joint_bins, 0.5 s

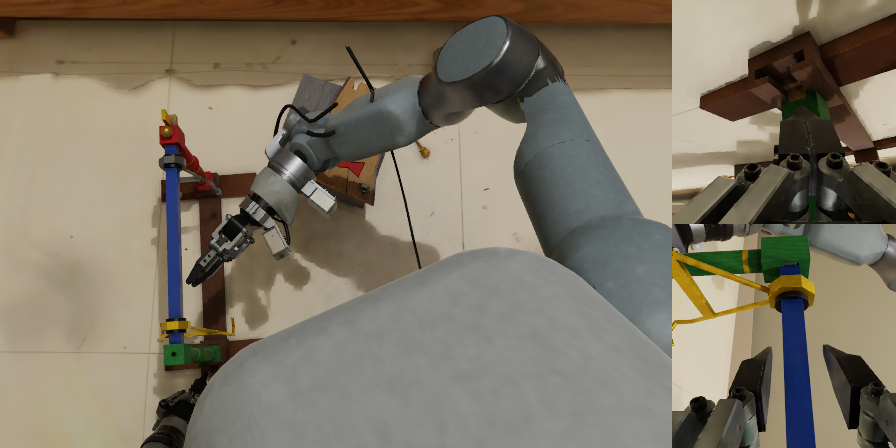R joints 1 75 -98 62 -57 31 64, 283 165 301, -43 90 0, 0 0 100, 35. L joints 36 -25 93 -93 143 26 33, 156 254 58, 50 -44 -75, 73 68 9, 0. Camera 93 13 1203, 20 -9 -98, -41 -91 0

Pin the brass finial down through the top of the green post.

128 128 127 128 129 127 128 90 128 130 128 126 129 128 128 0
